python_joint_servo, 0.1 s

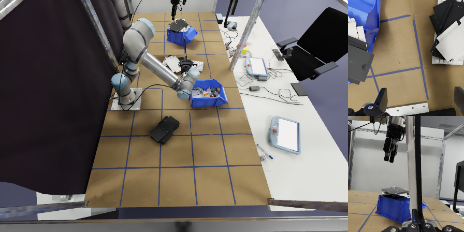R joints 68 -62 96 -16 -21 156, 523 -171 278, 4 99 11, 99 -6 14, 1. L joints -88 -84 -91 -100 92 12, 431 261 369, -9 3 -100, -17 -99 -2, 87. Camera 421 -1131 1018, 0 49 -87, 100 -1 -1
right.servo_j([1.185, -1.083, 1.668, -0.280, -0.360, 2.717])
right.gripper.move(0.001)
left.servo_j([-1.544, -1.474, -1.590, -1.739, 1.607, 0.207])
left.gripper.move(0.087)

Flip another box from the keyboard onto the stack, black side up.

right.servo_j([1.096, -0.990, 1.520, -0.370, -0.623, 2.476])
right.gripper.move(0.000)
